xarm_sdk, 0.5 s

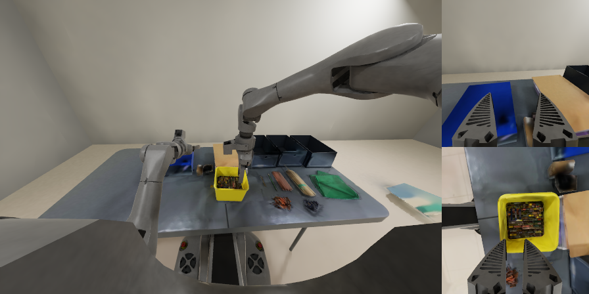R 256 -85 152, 0 0 -100, 100 -6 0, 46. L 465 219 210, 90 -3 -44, -2 -100 1, 119. Base. Camera -242 27 619, 87 -1 -50, 0 -100 2
right.set_servo_cartesian([256.4, -84.5, 151.7, 179.8, 0.1, 86.3])
right.set_gripper_position(326)
left.set_servo_cartesian([465.3, 219.2, 210.5, 178.7, -63.7, -0.3])
left.set_gripper_position(841)
base.move(0.0, 0.0, 0.0)

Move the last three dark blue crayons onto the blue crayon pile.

right.set_servo_cartesian([264.1, -11.7, 140.8, 179.4, 0.0, 89.1])
right.set_gripper_position(335)
left.set_servo_cartesian([465.5, 219.2, 210.6, 178.8, -63.7, -0.4])
left.set_gripper_position(840)
